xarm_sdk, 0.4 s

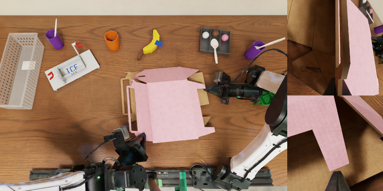R 349 -240 36, 23 83 -51, 96 -28 -3, 0. L 144 31 109, 76 -45 -47, 6 -67 74, 3. Camera 61 33 788, 33 -1 -94, 0 -100 1
right.set_servo_cartesian([348.9, -240.1, 36.1, -176.5, -59.2, 70.4])
right.set_gripper_position(0)
left.set_servo_cartesian([143.9, 31.4, 108.5, 122.7, -28.8, 42.2])
left.set_gripper_position(24)

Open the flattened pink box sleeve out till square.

right.set_servo_cartesian([355.8, -231.9, 18.0, -177.1, -61.8, 71.9])
left.set_servo_cartesian([143.9, 31.5, 108.4, 122.7, -28.8, 42.2])
left.set_gripper_position(0)
